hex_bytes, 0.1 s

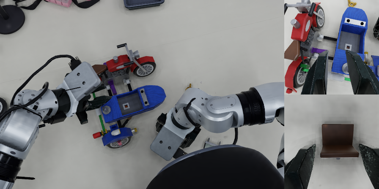R 69 664 131, -15 97 -20, -83 -2 56, 57. L -82 565 210, 66 65 39, 51 0 -86, 24. Camera 684, 0 94 34, 100 0 0

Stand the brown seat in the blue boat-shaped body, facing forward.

800800800800800800A2C800800800800800800B66
